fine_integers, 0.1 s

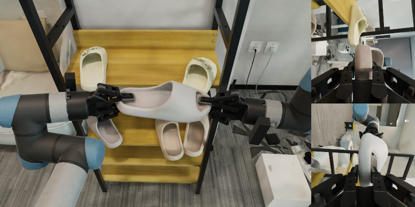R 612 -125 918, 17 99 0, -6 1 100, 23. L 596 89 940, 31 -93 -18, -2 -20 98, 26. Camera 151 -9 1401, 69 3 -72, 4 -100 -1
61158,-12491,91761,1168,21077,21036,2268,59554,8919,94006,17505,2101,2946,2561

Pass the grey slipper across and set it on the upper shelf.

61139,-12479,91783,1160,21078,21027,0,59549,8903,94004,17506,2109,2942,6
